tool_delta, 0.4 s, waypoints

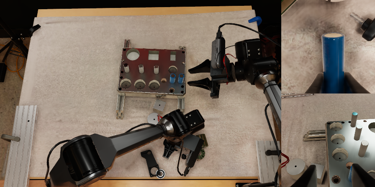R 114 791 359, -88 46 11, 12 0 99, 35. L 59 977 196, 0 100 0, -45 1 -89, 18. Camera 992, -5 93 36, 100 6 0

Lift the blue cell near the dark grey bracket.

R500500500500500500501 L496499467501507498482
